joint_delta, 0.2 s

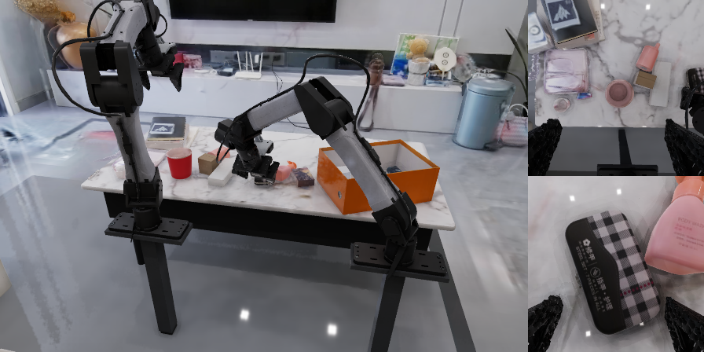R joints 63 134 104 -49 30 70, 297 81 21, 52 -10 -85, -18 -98 1, 91. L joints 12 78 99 -85 5 11, 273 357 305, 43 1 -90, 1 -100 -1, 94. Camera -706 -149 602, 85 18 -49, 21 -98 0

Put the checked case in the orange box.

R491501498506494489500
